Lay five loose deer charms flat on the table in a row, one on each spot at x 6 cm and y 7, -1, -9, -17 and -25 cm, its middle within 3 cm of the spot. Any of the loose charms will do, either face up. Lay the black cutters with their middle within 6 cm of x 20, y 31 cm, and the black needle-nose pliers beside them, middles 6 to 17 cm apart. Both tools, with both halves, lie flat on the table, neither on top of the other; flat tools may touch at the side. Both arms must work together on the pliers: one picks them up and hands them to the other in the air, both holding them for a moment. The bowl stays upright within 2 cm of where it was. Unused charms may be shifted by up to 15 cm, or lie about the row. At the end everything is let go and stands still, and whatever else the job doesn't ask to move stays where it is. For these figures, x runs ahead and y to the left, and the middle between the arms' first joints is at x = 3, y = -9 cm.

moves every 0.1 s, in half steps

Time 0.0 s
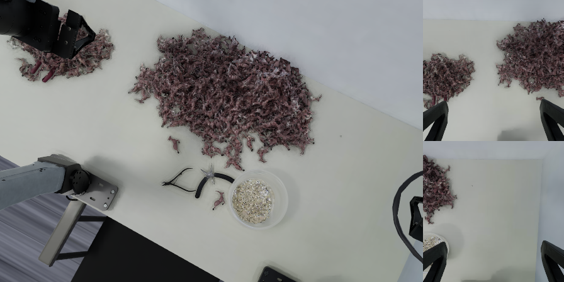C581 R593614238519589541591500457098 L438612319524588540588498453098

R482504514506492498495
R465508527509484494495
R449510540516476492493
R443500546523474487495
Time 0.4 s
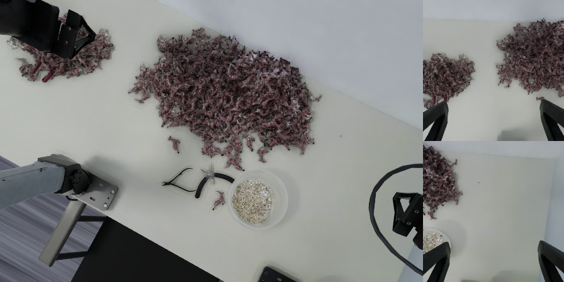C581 R587619242515590542594500466091 L438612319524588540588498453098

R443494546527474487492
R445494550529474486494
R443500551528472489493
R436502551528470489495
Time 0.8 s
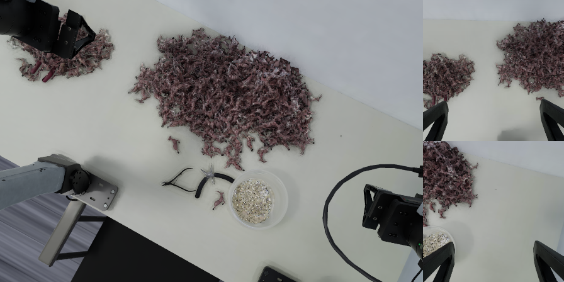C581 R577624247510586551598498482081 L438612319524588540588498453098

R432502551529468491492
R429502548529468493494
R453492538526478494500
R449492535526476496495
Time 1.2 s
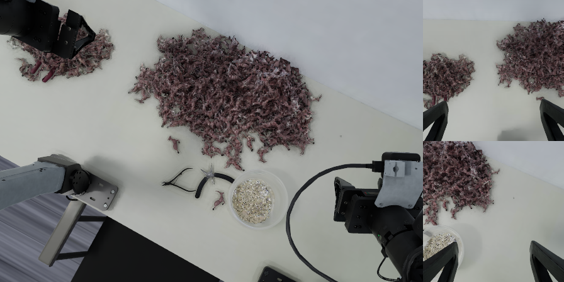C581 R566629252504582557600497498074 L438612319524588540588498453098

R439496535526470496495
R440496528523472497500
R435498526522468500495
R429498528523466499495
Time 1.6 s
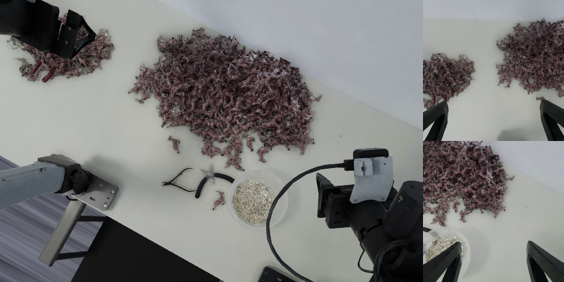C581 R558633255497580560599496511067 L438612319524588540588498453098

R432500523522466500500
R426502519522464502494
R425502517523462504494
R426502514521464505500
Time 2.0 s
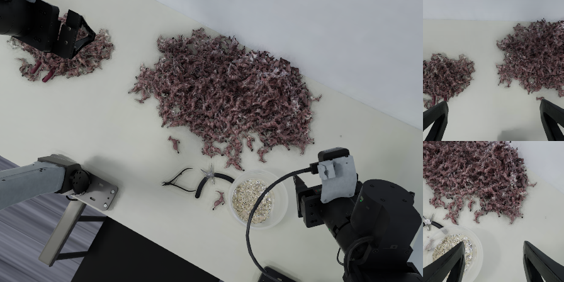C581 R547639255486578561596496527061 L438612319524588540588498453098

R421504512521462505495
R418506509521460505495
R419506506519462505500
R420508504517462506495
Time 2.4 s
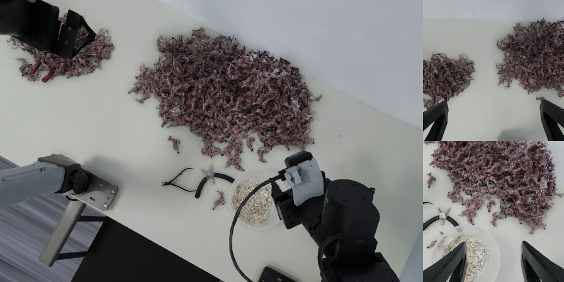C581 R536645255475577559590497543055 L438612319524588540588498453098

R417508503518462508495
R421510501516464509500
R420514499514464507494
R418518498514464507494
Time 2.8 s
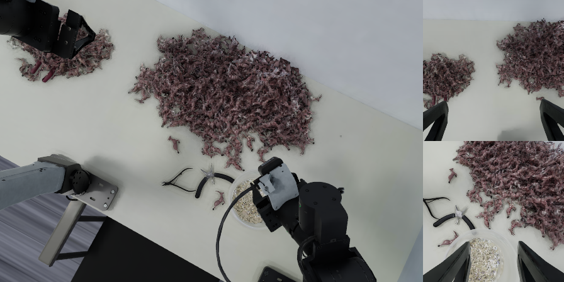C581 R526651253464575556582497557048 L438612319524588540588498453098

R422518499511466506500
R421526495509466507495
R419524496509466507495
R428520496509470507500
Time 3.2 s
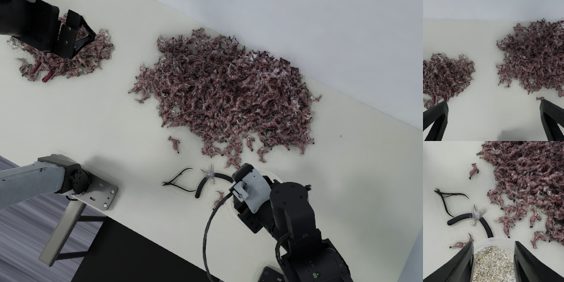C581 R515658250456575549572498569042 L438612319524588540588498453098

R425522495507470508500
R422524494508468510500
R431518493508472510500
R428522492506472510500
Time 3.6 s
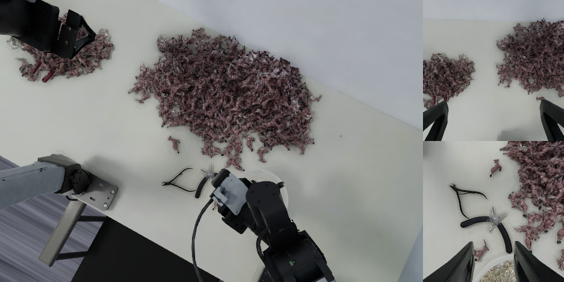C581 R506665248450576542563499578042 L438612319524588540588498453098

R424522492506470510500
R436514495506476510500
R437520493506476509500
R436518495506476510500
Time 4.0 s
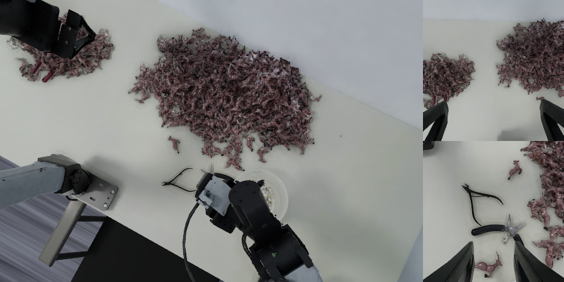C581 R498670246445576536555500583042 L438612319524588540588498453098

R442516495506478510500
R448516495506482510500
R452510498506484510500
R451510500506484510500
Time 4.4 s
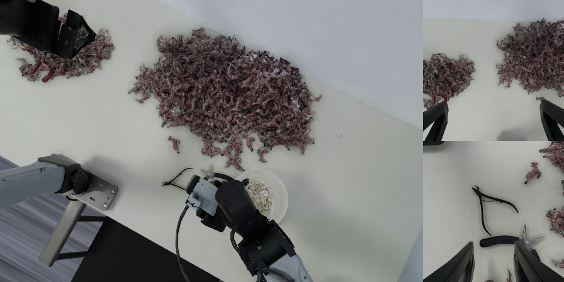C581 R493676245442575532549501587042 L438612319524588540588498453098

R457510500506486509500
R462504502506488509500
R467502503506490509500
R469504504506492509500
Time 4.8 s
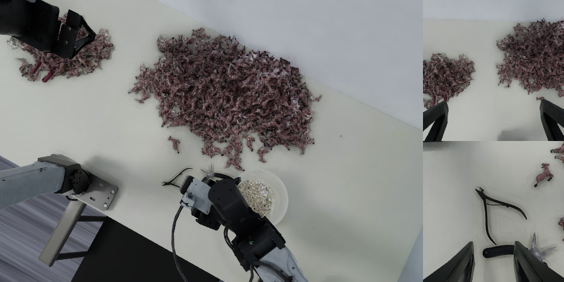C581 R490678245441575530547501588042 L438612319524588540588498453098

R471504503504492509500
R473504502503492507500
R475504501503492507500
R476500499503494507500
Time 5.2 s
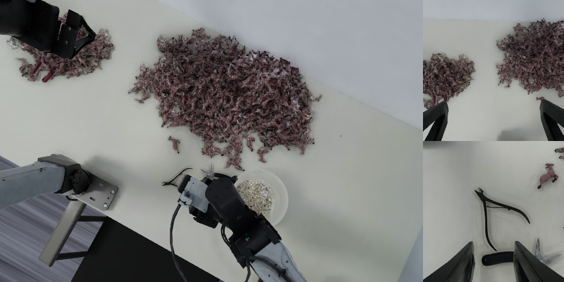C581 R488681246441575530546501589042 L438612319524588540588498453098

R478494498503494507500
R480492497503494507500
R484494498502494506500
R484494498502494506500
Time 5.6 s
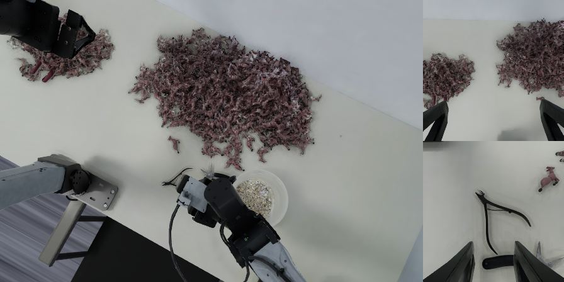C581 R487680246440574531546500589042 L438612319524588540588498453098

R486494497500494506500
R486494497500496506500
R490496497
R493496498
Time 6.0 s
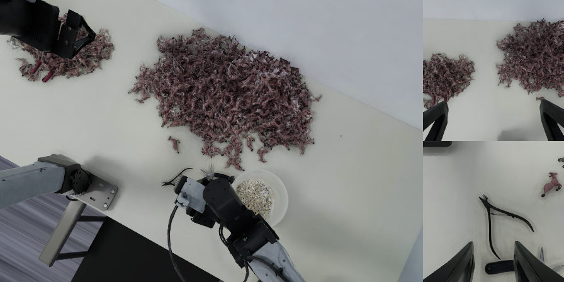C581 R486680246438572530544501590042 L438612319524588540588498453098

hold
hold
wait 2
R498504501
R496508501
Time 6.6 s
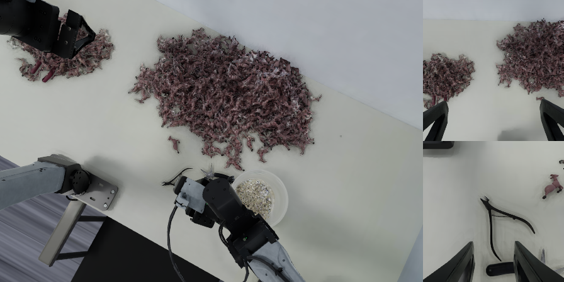C581 R485680246437572529543501590042 L438612319524588540588498453098

R492510501
R489508504
R490504506
R490504508
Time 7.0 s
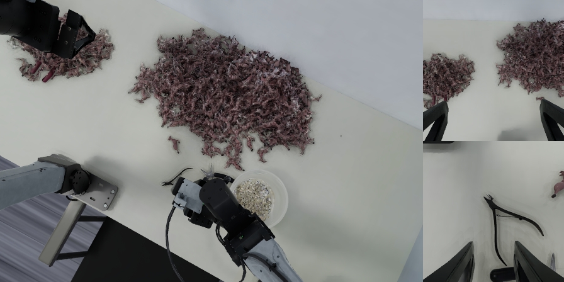C581 R484682245437573528542502591042 L438612319524588540588498453098

R489504511
R492500512
R493502514
R491502516
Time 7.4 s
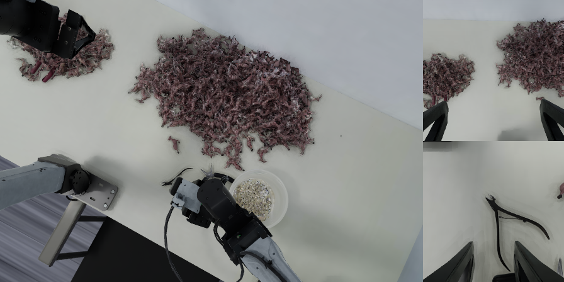C581 R483684245437573527542502591042 L438612319524588540588498453098

R491506516
R493506516
R494504517504504500500
R494502517504504500500
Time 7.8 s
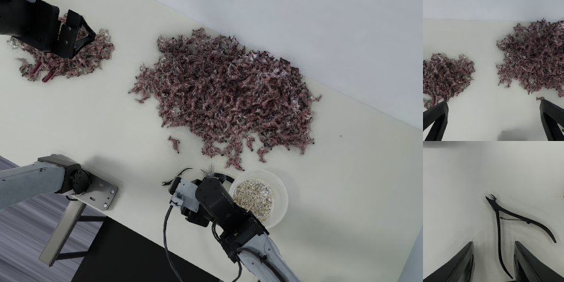C581 R482686245437573527542503591042 L438612319524588540588498453098

R496504517504504499500
R498504516504504500500
R497506514504504499500
R498510512504504499500
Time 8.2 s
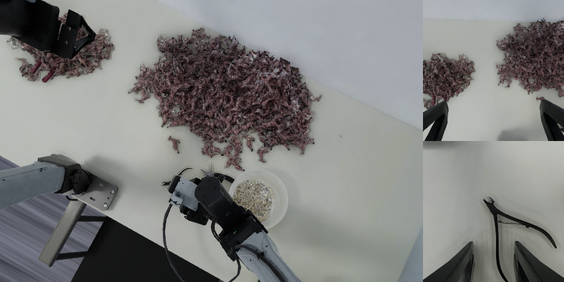C581 R481687246436571528542502591042 L438612319524588540588498453098

R500500500500500500500
R500500500
hold
hold
R502500499499500498495
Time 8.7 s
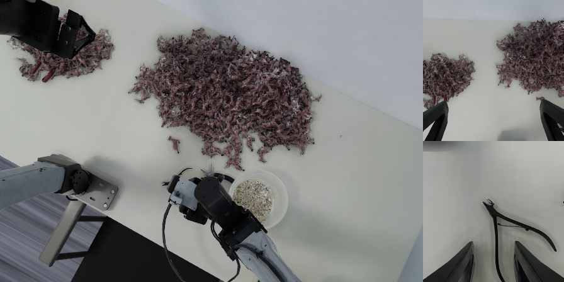C581 R480687246435571528541502591041 L438612319524588540588498453098

R502500499499500498495
R502500499499500498490
R502500499499500498490
R502500499500500500490
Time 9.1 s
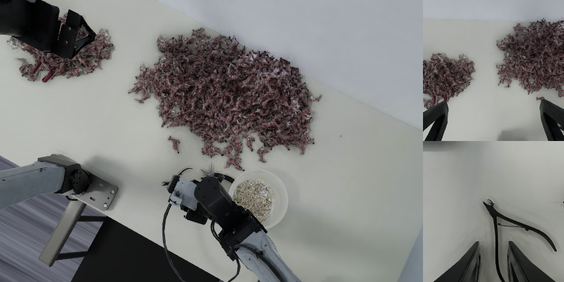C581 R480687246435571528541502591028 L438612319524588540588498453098

R502500499500500500490
R502500499500500500490
R502500499500500500490
R502500499500500500491
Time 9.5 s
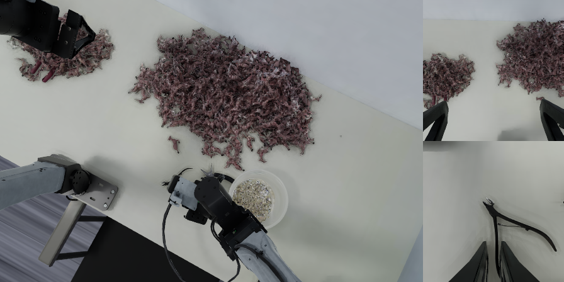C581 R480687246435571528541502591013 L438612319524588540588498453098

R502500499500500500493
R502500499500500500494
R502500499500500500495
hold
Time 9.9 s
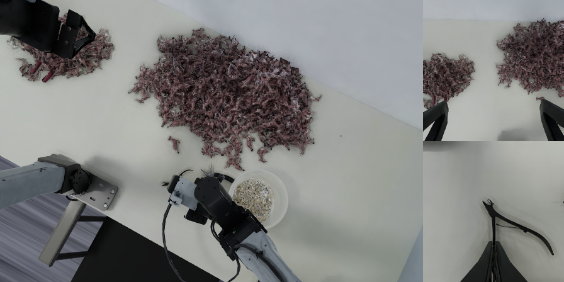C581 R480687246435571528541502591004 L438612319524588540588498453098

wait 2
R502488499500500500505
R502476499
R502458499
R499442503
R495434509
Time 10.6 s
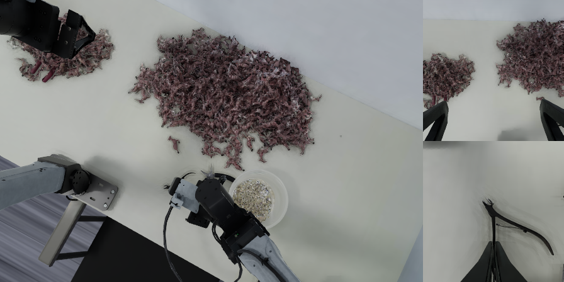C581 R482684244437573526541503591004 L438612319524588540588498453098

R489430515504500505500
R489446515504500505500
R490460513
R491472510
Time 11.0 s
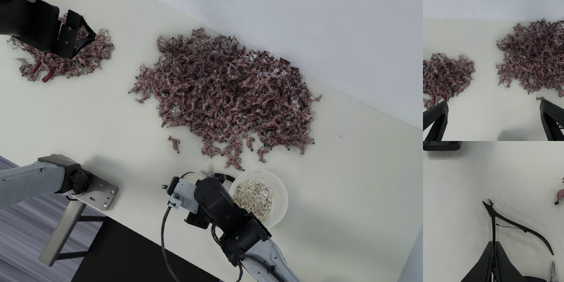C581 R482680244437573526541504591004 L438612319524588540588498453098

R490470513506500504500
R487468516507500506500
R488466518509500507500
R487468516509500507500
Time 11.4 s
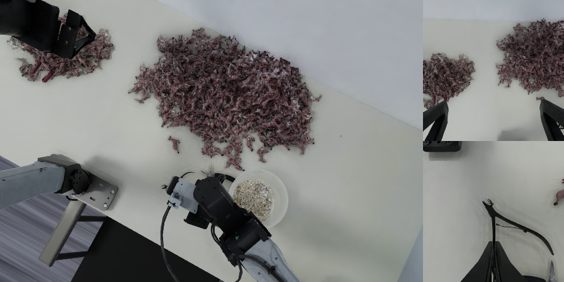C581 R482679245437573526541503591004 L438612319524588540588498453098

R490476513507500506500
R493486509
R496496506
hold
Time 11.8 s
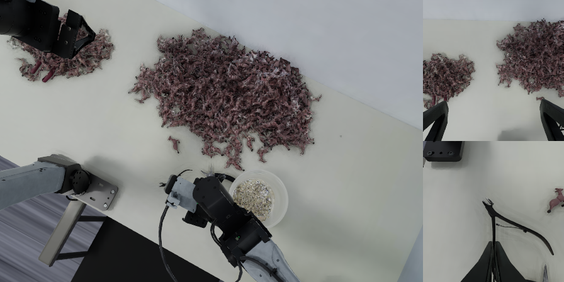C581 R481677246436572527541502591004 L438612319524588540588498453098

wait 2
R481498516502504499500
R463496532502508499500
R446498547502512499500
R443514551499516496500
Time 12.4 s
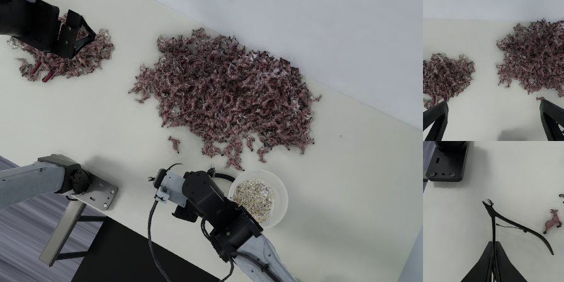C581 R473672250433569529541502591004 L438612319524588540588498453098

R449526550497520493500
R450526554497520493500
R453524555498522494500
R455528554497522493500
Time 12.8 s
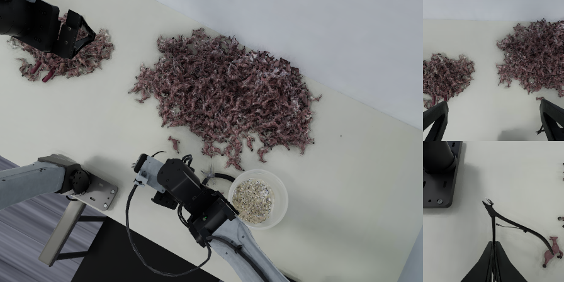C581 R463672258434568532546502589004 L438612319524588540588498453098

R459532549496520491500
R460536546496520491500
R465540542496518489500
R469544540493518488500
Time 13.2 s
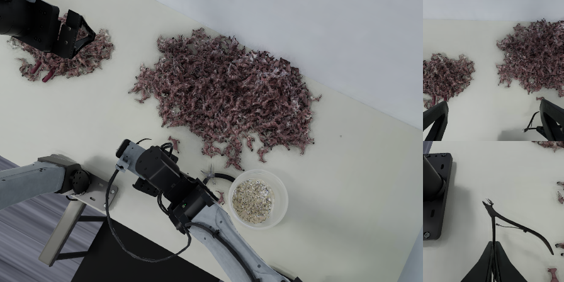C581 R454670266434566537550501587004 L438612319524588540588498453098

R472546537492518486500
R474546536492518486500
R474548532492518486500
R476550531492518486500
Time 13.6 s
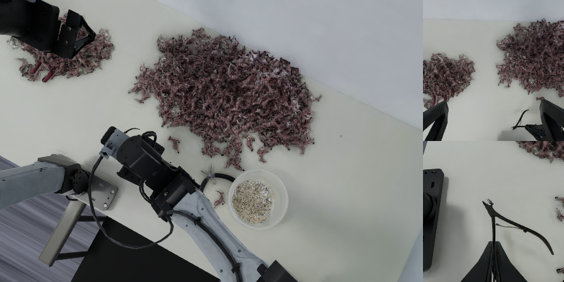C581 R446670273435565540553501585004 L438612319524588540588498453098

R478552530492518486500
R479552530492518484500
R481552529492518484500
R481554527492518484500
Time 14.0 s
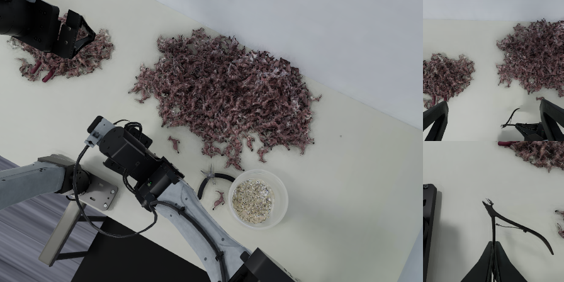C581 R439669278437565542557502582004 L438612319524588540588498453098

R482558526492518484500
R484562526492518484500
R486566525492516484500
R486566525492516484500
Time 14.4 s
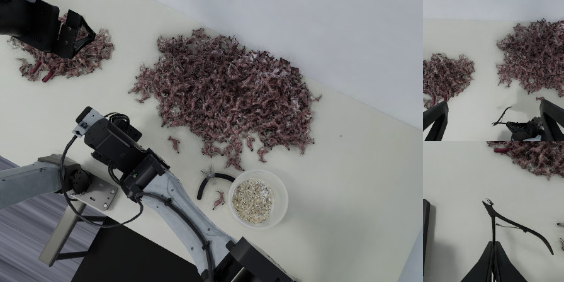C581 R433669283439566544560502580004 L438612319524588540588498453098

R487566522493514483500
R487566520493514483500
R488568520493512483500
R488570520492512486500
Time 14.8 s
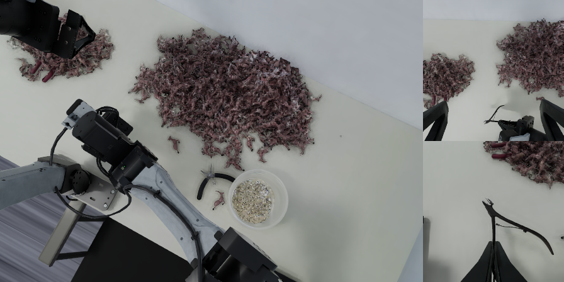C581 R428670287439565545561502579004 L438612319524588540588498453098

R492574518492512486500
R494576517492512484500
R493576516493510483500
R493576516493510483500
